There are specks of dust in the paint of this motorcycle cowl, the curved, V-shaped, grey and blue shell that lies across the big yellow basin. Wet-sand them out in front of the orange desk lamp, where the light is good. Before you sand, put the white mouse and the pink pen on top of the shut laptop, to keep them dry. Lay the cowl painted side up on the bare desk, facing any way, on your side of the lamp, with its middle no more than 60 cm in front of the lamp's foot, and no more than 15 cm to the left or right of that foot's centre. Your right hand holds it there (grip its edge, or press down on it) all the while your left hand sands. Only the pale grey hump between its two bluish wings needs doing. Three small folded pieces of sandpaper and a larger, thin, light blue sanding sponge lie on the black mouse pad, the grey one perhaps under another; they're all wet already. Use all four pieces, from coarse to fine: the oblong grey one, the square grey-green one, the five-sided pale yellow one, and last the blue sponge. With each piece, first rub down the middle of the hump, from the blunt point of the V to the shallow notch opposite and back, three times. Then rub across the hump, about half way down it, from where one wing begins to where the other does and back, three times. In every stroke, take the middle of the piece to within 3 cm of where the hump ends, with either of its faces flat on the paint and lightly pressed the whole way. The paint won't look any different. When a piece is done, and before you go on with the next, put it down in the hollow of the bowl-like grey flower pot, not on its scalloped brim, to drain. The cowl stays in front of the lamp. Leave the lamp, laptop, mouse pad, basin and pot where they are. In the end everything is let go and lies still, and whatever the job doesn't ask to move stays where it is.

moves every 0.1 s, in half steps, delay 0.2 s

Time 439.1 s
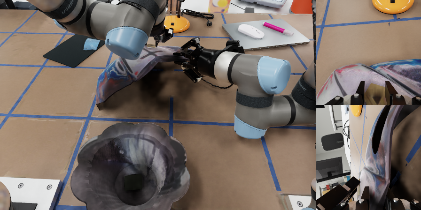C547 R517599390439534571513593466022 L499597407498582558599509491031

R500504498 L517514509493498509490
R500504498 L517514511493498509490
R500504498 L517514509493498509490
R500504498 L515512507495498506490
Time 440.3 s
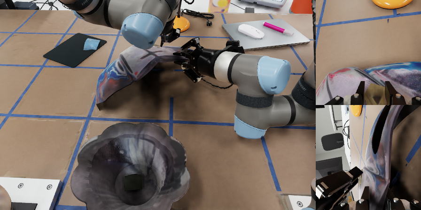C547 R517599390439534571513593466022 L502599410490585552598516492030

R500504498 L508508503
R500504498 L508508503496498502490
R500504498 L508508503
R502504498 L508508503496500504490
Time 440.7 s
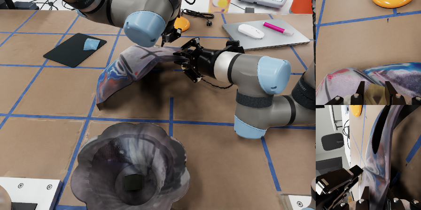C547 R517599390439534571513593466022 L503599411489585551598517492030

R500504498 L508508503
R500504498 L508508503
R500504498 L500500500500500500490
R500504498 L500500500
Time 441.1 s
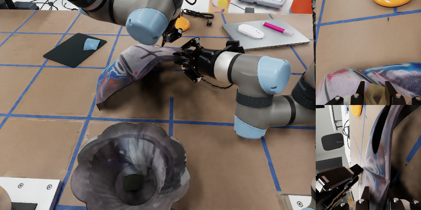C547 R517599390439534571513593466022 L504600411488586550598518492030

R500504498
R500504498
R500504498
R502504498
R500504498 L498498498
R502504498 L496498496502500498490
R500504498 L489494491504502496490
R500504498 L485492487507502491490
R500504498 L483492487507502491490
R502504498 L481490486509502489490
